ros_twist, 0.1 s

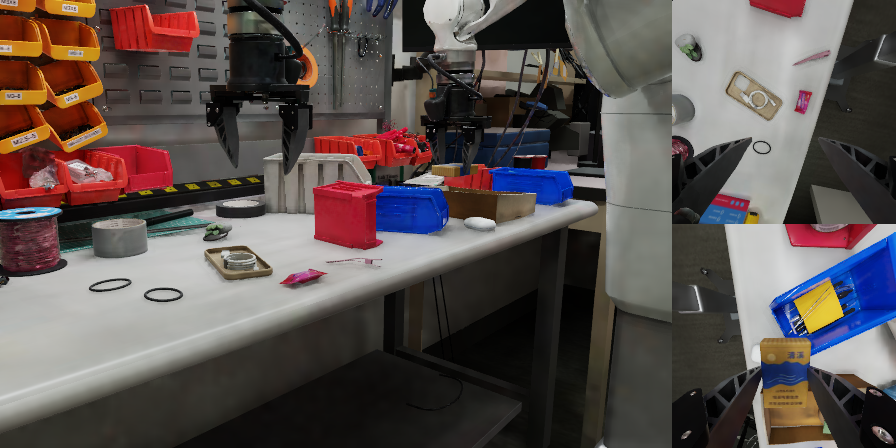R 387 -175 123, 0 -5 -100, 99 -11 0, 49. L 420 320 166, 0 0 -100, -99 -13 0, 82. Camera -127 840 239, 61 -76 -20, -78 -63 0

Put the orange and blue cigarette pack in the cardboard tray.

right_twist: {linear: {x: 0.040, y: -0.153, z: 0.004}, angular: {x: 0.00, y: 0.00, z: 0.00}}
right_gripper: {position: 0.036}
left_twist: {linear: {x: 0.000, y: 0.000, z: 0.000}, angular: {x: 0.00, y: 0.00, z: 0.00}}
left_gripper: {position: 0.082}
